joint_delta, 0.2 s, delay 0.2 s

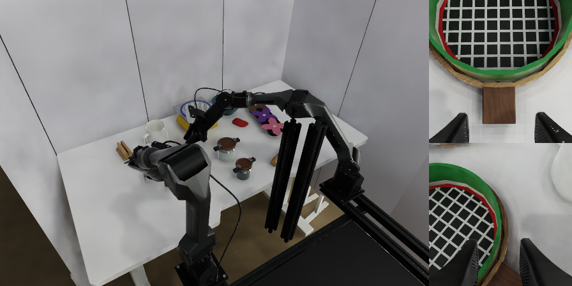R joints 36 132 -112 36 42 -56, 424 114 83, 21 67 -71, 95 -31 -2, 28. L joints 10 85 -45 -38 45 90, 302 261 66, 29 -41 -87, -81 -59 0, 44. Camera -393 497 848, 64 -40 -66, -53 -85 0

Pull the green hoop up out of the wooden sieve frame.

R506507495501485499499 L500500500500500500501
